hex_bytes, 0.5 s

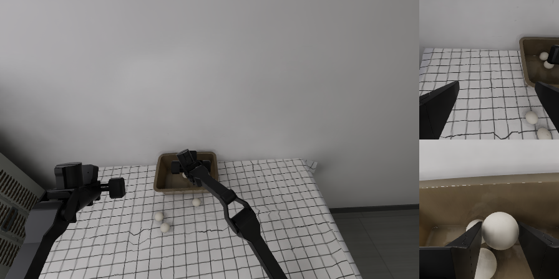R -115 808 627, -16 62 77, 99 13 10, 37. L -378 591 376, -6 66 75, 100 0 8, 86. Camera 882, -1 71 70, 100 2 0

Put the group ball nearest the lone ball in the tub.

77F81E8667ED806806675800800800800800800000
